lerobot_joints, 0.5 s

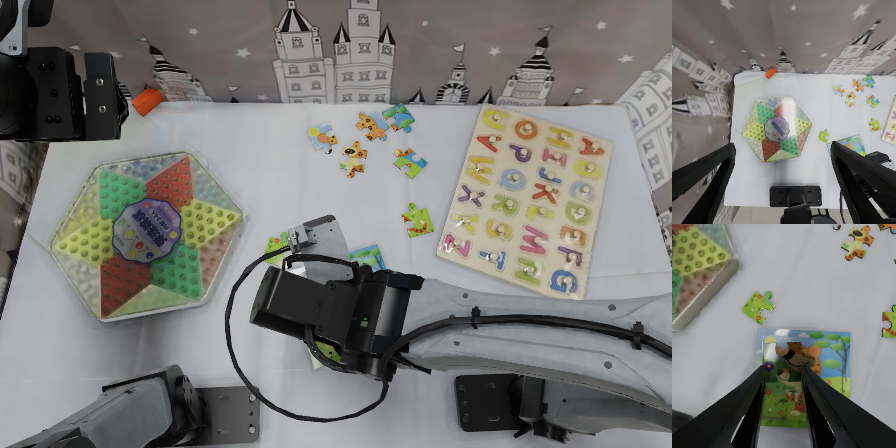R joints 72 86 47 -33 22 50, 153 39 64, 44 17 -88, 32 -95 -2, 39. L joints 12 76 98 -84 6 10, 271 271 314, 47 0 -88, 0 -100 0, 98. Camera 10 38 684, 35 -3 -94, -4 -100 1
{"right_j1.pos": 72.3, "right_j2.pos": 85.9, "right_j3.pos": 47.2, "right_j4.pos": -32.7, "right_j5.pos": 21.7, "right_j6.pos": 50.1, "right_grip.pos": 39, "left_j1.pos": 12.0, "left_j2.pos": 75.9, "left_j3.pos": 97.7, "left_j4.pos": -84.1, "left_j5.pos": 5.7, "left_j6.pos": 10.4, "left_grip.pos": 100}

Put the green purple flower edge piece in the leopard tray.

{"right_j1.pos": 81.9, "right_j2.pos": 86.1, "right_j3.pos": 45.2, "right_j4.pos": -32.8, "right_j5.pos": 27.4, "right_j6.pos": 63.3, "right_grip.pos": 35, "left_j1.pos": 12.0, "left_j2.pos": 75.9, "left_j3.pos": 97.7, "left_j4.pos": -84.1, "left_j5.pos": 5.7, "left_j6.pos": 10.4, "left_grip.pos": 100}
